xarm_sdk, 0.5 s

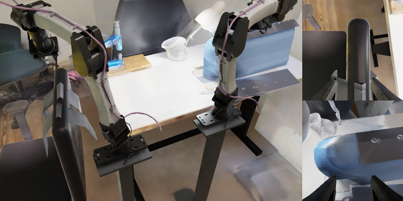R 187 -458 331, 80 -10 -59, -15 -99 -3, 38. L 362 388 278, 43 -7 -90, -15 -99 1, 37. Camera -612 381 802, 69 -32 -65, -41 -91 0
right.set_servo_cartesian([187.0, -457.7, 330.5, -177.5, -53.9, -10.3])
right.set_gripper_position(360)
left.set_servo_cartesian([362.2, 387.6, 278.0, 179.3, -25.6, -8.1])
left.set_gripper_position(350)

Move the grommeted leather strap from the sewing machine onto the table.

right.set_servo_cartesian([192.5, -462.1, 336.9, -177.5, -56.0, -8.6])
right.set_gripper_position(359)
left.set_servo_cartesian([362.2, 387.6, 278.1, 179.3, -25.6, -8.1])
left.set_gripper_position(362)
